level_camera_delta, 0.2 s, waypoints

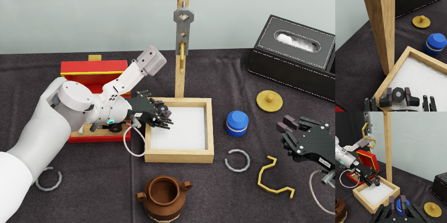R 214 649 407, -67 14 73, 74 0 67, 13. L -11 791 536, 63 65 42, 55 0 -83, 25. Camera 838, 0 83 56, 100 0 0

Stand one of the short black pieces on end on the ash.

R500500500500500500501 L500500500500500500475
